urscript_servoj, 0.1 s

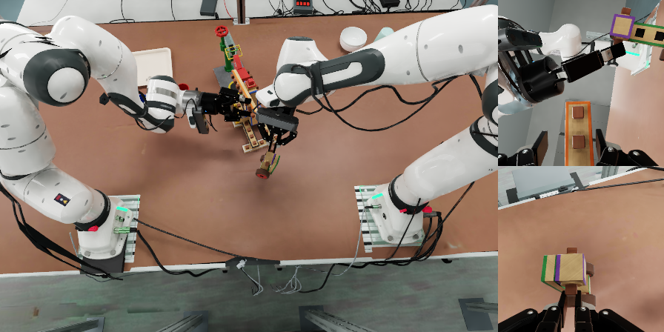R joints 22 -1 35 -136 36 124 -124, 159 -83 191, -46 19 -87, 38 93 0, 13. L joints -31 23 -6 -135 -114 95 -119, 296 -13 236, -24 -97 9, -18 -5 -98, 58. Camera -257 11 1030, 39 -1 -92, -5 -100 -1
servoj([0.3882, -0.0203, 0.6113, -2.3801, 0.6197, 2.1650, -2.1607]) # right
rq_move(219) # right
servoj([-0.5431, 0.3971, -0.1014, -2.3621, -1.9970, 1.6649, -2.0694]) # left
rq_move(91) # left

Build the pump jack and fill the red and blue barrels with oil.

rq_move(254) # right
servoj([-0.5591, 0.4204, -0.1151, -2.3437, -2.0519, 1.6955, -2.0627]) # left
rq_move(92) # left
